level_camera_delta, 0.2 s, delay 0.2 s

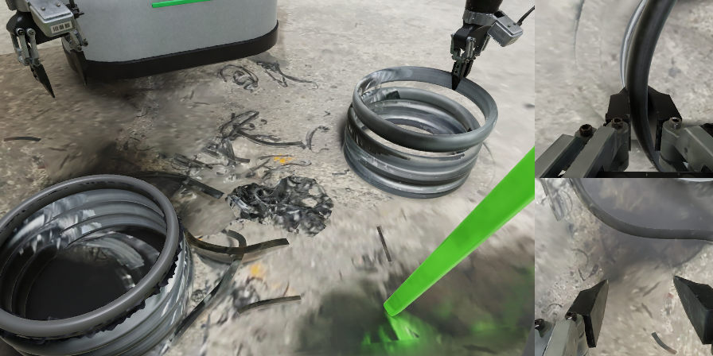R -325 328 567, 3 100 -4, -66 0 -75, 55. L 402 393 712, 3 100 -9, -80 -3 -60, 13. Camera 530, 1 68 73, 100 -2 0

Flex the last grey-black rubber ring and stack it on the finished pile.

R500500500500500500501 L501521504501500501487
